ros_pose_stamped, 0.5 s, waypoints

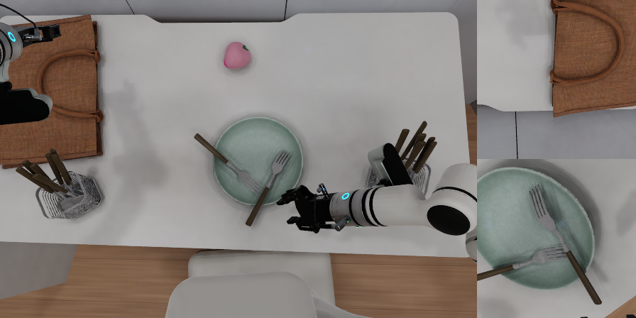R 192 -62 145, -1 60 -80, -83 -45 -33, 39. L 506 389 303, 58 20 -79, -11 98 17, 61. Camera 158 -9 889, 18 6 -98, -1 -100 -6
right_pose: {position: {x: 0.1923, y: -0.0616, z: 0.1451}, orientation: {x: -0.838, y: 0.445, z: 0.152, w: 0.276}}
right_gripper: {position: 0.0387}
left_pose: {position: {x: 0.5056, y: 0.3886, z: 0.3032}, orientation: {x: -0.028, y: 0.945, z: 0.098, w: 0.311}}
left_gripper: {position: 0.0607}

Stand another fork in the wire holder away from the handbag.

right_pose: {position: {x: 0.1657, y: -0.0105, z: 0.1219}, orientation: {x: -0.946, y: 0.244, z: 0.074, w: 0.200}}
right_gripper: {position: 0.0396}
left_pose: {position: {x: 0.5056, y: 0.3887, z: 0.3031}, orientation: {x: -0.028, y: 0.945, z: 0.098, w: 0.310}}
left_gripper: {position: 0.0620}
